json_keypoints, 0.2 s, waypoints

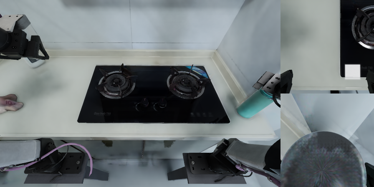R 231 -541 171, 50 -49 -71, -71 -71 0, 90. L 275 346 295, 46 0 -89, 0 -100 0, 90. Camera -63 -15 544, 60 0 -80, 0 -100 0
{"right": {"points": [171.7, -481.3, 257.1, 269.9, -501.7, 171.5, 192.4, -579.3, 171.3]}, "left": {"points": [218.8, 345.9, 400.9, 274.7, 291.0, 294.7, 274.4, 400.6, 294.5]}}

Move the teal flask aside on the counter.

{"right": {"points": [172.0, -481.4, 255.6, 270.4, -500.0, 169.7, 194.0, -578.6, 169.2]}}
